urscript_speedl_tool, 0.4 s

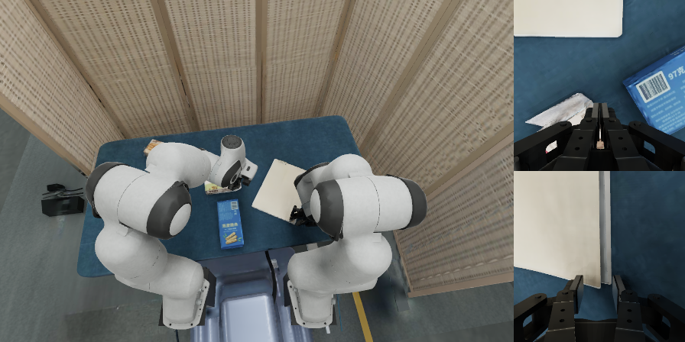R 187 1105 380, -43 90 3, 82 40 -40, 30. L -76 1031 521, 0 100 0, -40 0 -91, 1. Camera 1135, 1 87 50, 100 -1 0

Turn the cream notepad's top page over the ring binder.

speedl(in_tool([0.001, 0.002, 0.009, 0.00, 0.00, 0.01]), a=5) # right
rq_move(165) # right
speedl(in_tool([0.000, 0.003, 0.001, 0.00, 0.00, 0.00]), a=5) # left
rq_move(255) # left
